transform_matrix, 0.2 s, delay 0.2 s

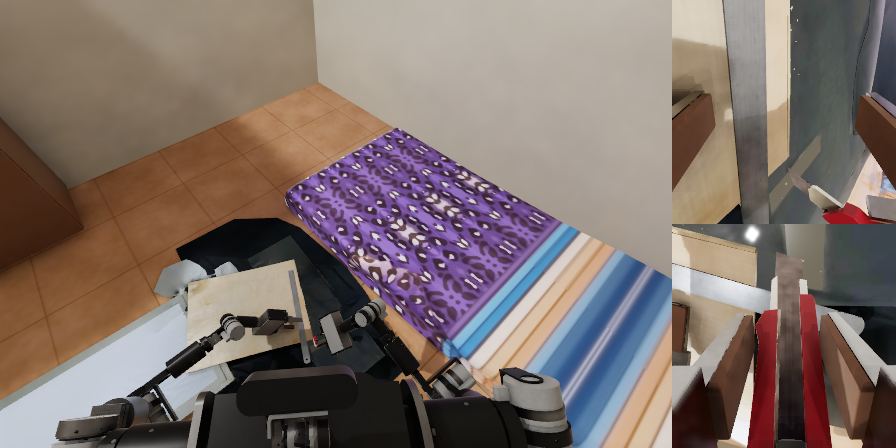R 370 9 82, 5 56 -83, -92 -30 -25, 27. L 460 106 53, 15 -77 -62, 11 -61 79, 59. Camera -41 -53 1352, 62 -3 -79, -7 -100 -2
right matrix: 0.389 -0.920 0.049 0.370 -0.775 -0.298 0.557 0.009 -0.498 -0.254 -0.829 0.082; gripper: 0.027
left matrix: 0.983 0.115 0.146 0.460 0.186 -0.606 -0.774 0.106 -0.001 0.787 -0.617 0.053; gripper: 0.059

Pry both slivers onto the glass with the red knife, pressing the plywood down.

right matrix: 0.380 -0.924 0.034 0.367 -0.776 -0.299 0.556 0.008 -0.503 -0.238 -0.831 0.084; gripper: 0.000
left matrix: 0.983 0.114 0.146 0.460 0.185 -0.606 -0.773 0.106 0.000 0.787 -0.617 0.052; gripper: 0.060
